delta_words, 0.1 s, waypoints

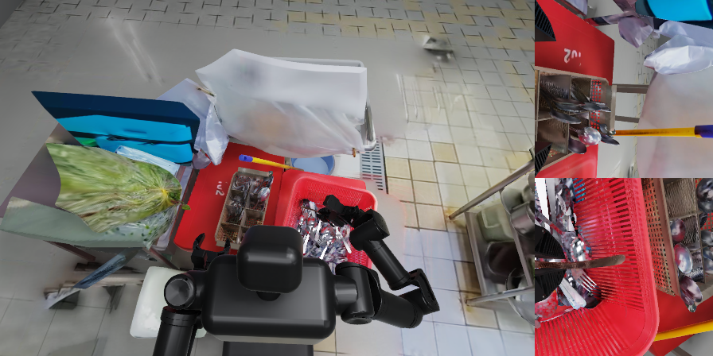R 239 1187 491, -48 80 37, 49 -10 86, 10. L -207 1136 382, 19 28 94, 98 -2 -19, 94. Camera 1386, 0 87 50, 100 0 0

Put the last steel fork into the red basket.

R right 24 down 76 away 3 cw 4 close 10
